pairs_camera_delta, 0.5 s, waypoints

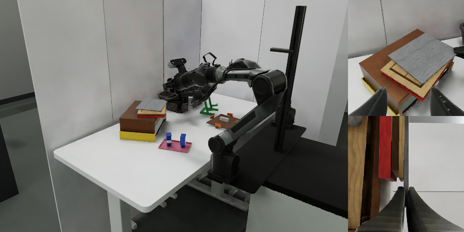R -36 -81 1496, -89 17 -42, 1 -92 -39, 4. L -14 -121 1187, -51 10 85, 83 -22 52, 37. Camera 636, 1 -92 -38

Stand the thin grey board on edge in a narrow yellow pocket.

R: position x=-9 y=-48 z=-2 rotation rx=-4.4 ry=+9.3 rz=-2.4 grip=-4 | L: position x=+0 y=+0 z=+0 grip=+1
